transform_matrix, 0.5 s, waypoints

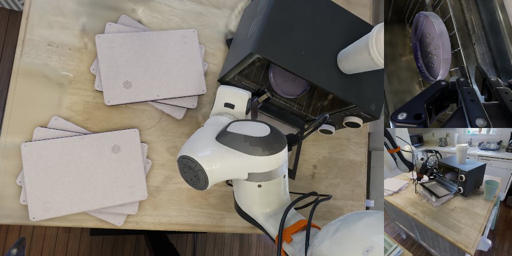R 592 -151 90, 51 -67 -53, -32 42 -85, 18. Camera 454 202 735, 7 -26 -96, -3 -97 26
matrix: -0.794 -0.325 0.514 0.592 -0.608 0.420 -0.674 -0.151 0.003 -0.848 -0.531 0.090; gripper: 0.018

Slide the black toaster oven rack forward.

matrix: -0.797 -0.320 0.513 0.522 -0.604 0.422 -0.676 -0.122 0.000 -0.848 -0.529 0.091; gripper: 0.000
